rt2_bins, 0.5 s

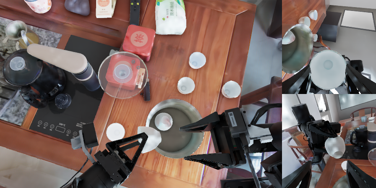R 162 -63 232, -1 100 0, 96 1 -26, 56. L 168 39 218, 60 -76 -26, 26 -12 96, 55. Camera 173 38 630, 24 -2 -97, -6 -100 1

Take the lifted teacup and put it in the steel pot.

0 128 128 128 128 128 128 111 122 119 126 121 132 124 128
